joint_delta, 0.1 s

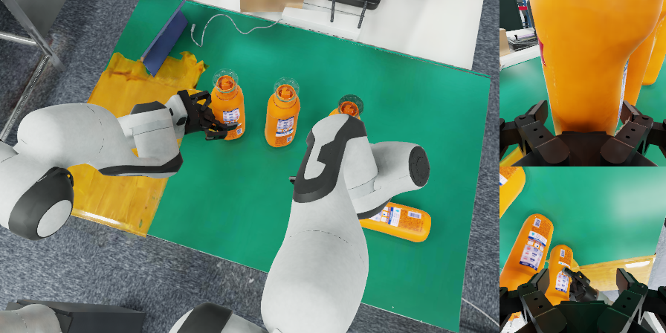R joints -38 5 19 -130 43 125 16, 519 -312 271, 17 55 -82, -95 31 0, 80. L joints -19 47 -2 -100 -132 137 110, 686 -86 116, 56 -74 -36, -79 -61 1, 85. Camera 169 -266 1223, 32 7 -95, 23 -97 0

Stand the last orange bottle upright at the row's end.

R509551493530405537511496 L511464503443485463534500
